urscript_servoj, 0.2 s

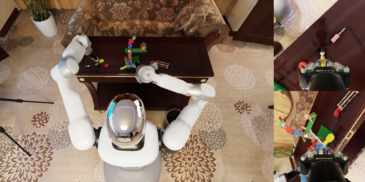R joints 18 53 -39 118 146 42 79, 551 -7 174, 73 24 -64, -50 -45 -74, 26. L joints -48 -66 129 -43 83 -37 -53, 700 321 12, 21 -18 -96, 61 79 -1, 14. Camera -162 -37 1054, 49 1 -87, 3 -100 1
servoj([0.3127, 0.9323, -0.6737, 2.0531, 2.5421, 0.7325, 1.3849]) # right
rq_move(191) # right
servoj([-0.8451, -1.1586, 2.2429, -0.7535, 1.4479, -0.6375, -0.9208]) # left
rq_move(219) # left

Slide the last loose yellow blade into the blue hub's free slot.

rq_move(190) # right
servoj([-0.8418, -1.1646, 2.2456, -0.7443, 1.4510, -0.6438, -0.9283]) # left
rq_move(255) # left
